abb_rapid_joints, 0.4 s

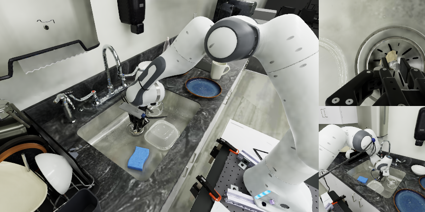R joints -8 50 8 -102 18 148 68, 625 38 -154, -3 28 -96, 100 3 -2, 24. Camera 203 456 543, 42 -63 -66, -81 -59 5
MoveAbsJ [-7.8,49.9,7.6,-101.9,17.7,147.6,68.4], vmax, fine, tool0;
g_MoveTo 23.9;

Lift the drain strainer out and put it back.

MoveAbsJ [-7.5,50.7,7.6,-101.6,17.9,149.2,68.1], vmax, fine, tool0;
g_MoveTo 24.6;
